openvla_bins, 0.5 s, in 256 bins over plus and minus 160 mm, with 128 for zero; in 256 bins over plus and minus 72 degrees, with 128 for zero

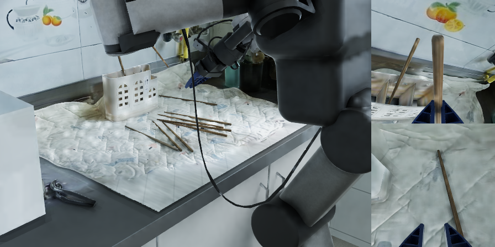R 17 -129 1591, -65 53 55, 60 -8 79, 19. L -136 -284 1343, -31 8 95, 65 -71 27, 5. Camera 547, 0 -93 -37

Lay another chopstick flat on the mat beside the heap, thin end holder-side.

139 134 140 143 117 113 51 117 99 175 120 126 193 0
